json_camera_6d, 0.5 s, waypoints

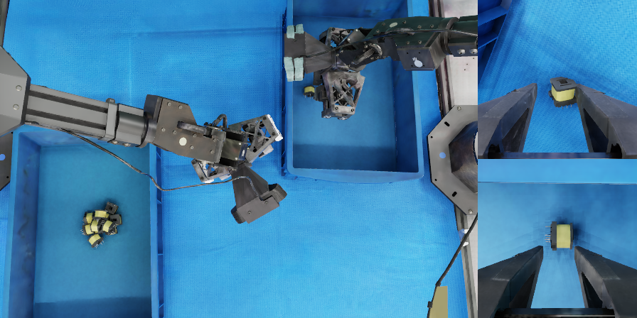R 145 -131 817, -29 20 94, 1 -98 21, 24. L 17 -15 802, 28 3 96, -83 51 23, 29. Camera 802, 4 -21 -98
{"right": {"position": [0.145, -0.131, 0.817], "rotation": [-0.956, -0.067, -0.285, 0.006, -0.978, 0.207], "gripper": 0.024}, "left": {"position": [0.017, -0.015, 0.802], "rotation": [0.481, 0.861, -0.167, -0.830, 0.509, 0.230], "gripper": 0.029}}

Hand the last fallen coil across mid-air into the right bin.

{"right": {"position": [0.141, -0.134, 0.812], "rotation": [-0.951, -0.070, -0.301, 0.008, -0.980, 0.200], "gripper": 0.023}, "left": {"position": [0.013, -0.014, 0.805], "rotation": [0.489, 0.857, -0.162, -0.829, 0.515, 0.220], "gripper": 0.030}}
